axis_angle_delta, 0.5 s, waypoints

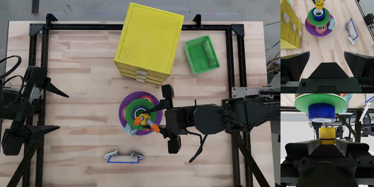R -39 -22 234, -9 94 -34, -100 -9 1, 35. L -13 205 300, -16 -59 -79, -97 26 1, 78. Camera 1 3 699, 8 -2 -100, 0 -100 2

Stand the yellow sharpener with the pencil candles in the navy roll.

right position: 1.0 1.1 -0.6; rotation: 0.14 -0.99 0.10 0.5; gripper: 2.1
left position: 0.0 0.0 0.0; rotation: 0.97 0.11 0.19 0.1; gripper: 7.9
